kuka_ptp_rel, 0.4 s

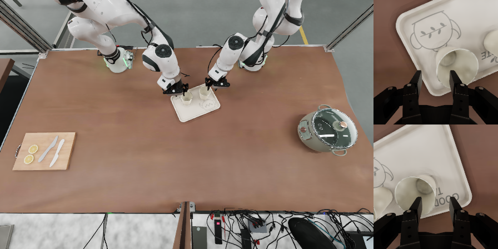R joints 29 18 25 -124 -5 147 57, 332 -28 117, 0 15 -99, 1 -99 -15, 44. L joints -21 -4 -30 -152 -17 155 -37, 289 180 113, 1 -15 -99, 2 -99 15, 46. Camera 824 24 937, -33 -1 -94, 0 100 -1

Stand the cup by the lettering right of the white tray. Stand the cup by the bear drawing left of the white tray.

R: PTP_REL {A1 0.36, A2 1.65, A3 -0.46, A4 0.18, A5 -1.12, A6 1.32, A7 0.68}
R: GRIP(44.7)
L: PTP_REL {A1 -0.02, A2 2.37, A3 0.00, A4 -0.07, A5 1.54, A6 2.32, A7 -1.10}
L: GRIP(45.3)
